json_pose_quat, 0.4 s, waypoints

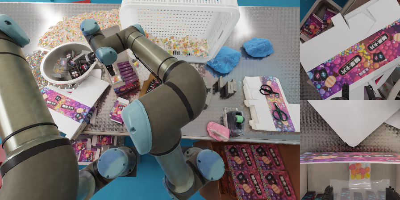R 511 294 139, 0 0 -100, 90 44 0, 62. L 291 575 339, 0 0 -100, 81 59 0, 20. Camera 34 38 852, 37 2 -93, 1 -100 -2
{"right": {"position": [0.511, 0.294, 0.139], "rotation": [0.002, 0.530, 0.848, -0.001], "gripper": 0.062}, "left": {"position": [0.291, 0.575, 0.339], "rotation": [0.000, 0.454, 0.891, 0.000], "gripper": 0.020}}

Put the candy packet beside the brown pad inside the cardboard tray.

{"right": {"position": [0.511, 0.293, 0.082], "rotation": [0.003, 0.530, 0.848, -0.002], "gripper": 0.052}, "left": {"position": [0.291, 0.575, 0.340], "rotation": [-0.001, 0.460, 0.888, -0.002], "gripper": 0.019}}
